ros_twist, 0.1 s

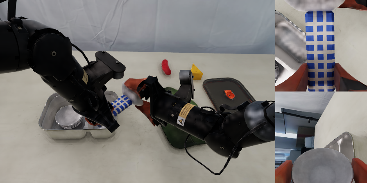R 320 -7 151, 63 75 -20, 5 -29 -96, 77. L 255 68 147, 22 -24 -95, -75 -67 -1, 33. Camera -7 -6 485, 71 -1 -70, 1 -100 2

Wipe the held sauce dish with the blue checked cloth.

right_twist: {linear: {x: 0.000, y: 0.000, z: 0.000}, angular: {x: 0.00, y: 0.00, z: 0.00}}
right_gripper: {position: 0.065}
left_twist: {linear: {x: 0.007, y: -0.004, z: -0.033}, angular: {x: 0.00, y: 0.00, z: 0.00}}
left_gripper: {position: 0.020}
